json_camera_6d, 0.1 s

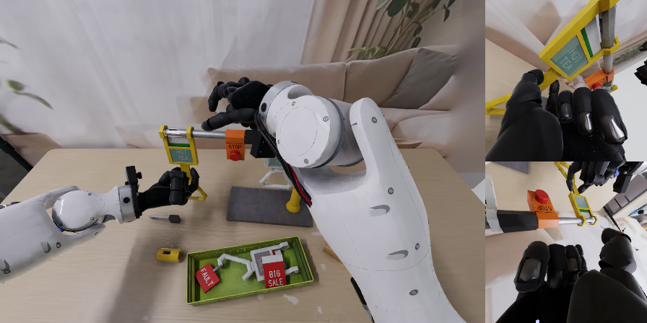R -56 -84 447, -86 30 42, -9 71 -69, 43, tips -22 -122 204, -1 -179 209, -4 -123 119, -5 -129 104, 21 -117 96. L -153 26 607, 8 -47 88, 100 4 -7, 21, tips -13 141 202, 6 165 190, -4 127 108, 4 136 94, 15 128 80. Camera 622, -1 -70 -72
{"right": {"position": [-0.056, -0.084, 0.447], "rotation": [0.505, 0.636, 0.584, -0.094, 0.713, -0.695], "gripper": 0.043, "thumb": [-0.022, -0.122, 0.204], "index": [-0.001, -0.179, 0.209], "middle": [-0.004, -0.123, 0.119], "ring": [-0.005, -0.129, 0.104], "little": [0.021, -0.117, 0.096]}, "left": {"position": [-0.153, 0.026, 0.607], "rotation": [0.003, -0.881, -0.472, 0.997, 0.041, -0.070], "gripper": 0.021, "thumb": [-0.013, 0.141, 0.202], "index": [0.006, 0.165, 0.190], "middle": [-0.004, 0.127, 0.108], "ring": [0.004, 0.136, 0.094], "little": [0.015, 0.128, 0.080]}}

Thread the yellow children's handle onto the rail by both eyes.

{"right": {"position": [-0.056, -0.084, 0.448], "rotation": [0.506, 0.637, 0.582, -0.095, 0.712, -0.696], "gripper": 0.046, "thumb": [-0.022, -0.122, 0.204], "index": [-0.001, -0.179, 0.209], "middle": [-0.004, -0.123, 0.119], "ring": [-0.005, -0.129, 0.104], "little": [0.021, -0.117, 0.096]}, "left": {"position": [-0.139, 0.027, 0.605], "rotation": [0.005, -0.883, -0.470, 0.997, 0.043, -0.071], "gripper": 0.000, "thumb": [-0.014, 0.142, 0.202], "index": [0.006, 0.165, 0.191], "middle": [-0.004, 0.127, 0.108], "ring": [0.004, 0.136, 0.094], "little": [0.015, 0.128, 0.080]}}
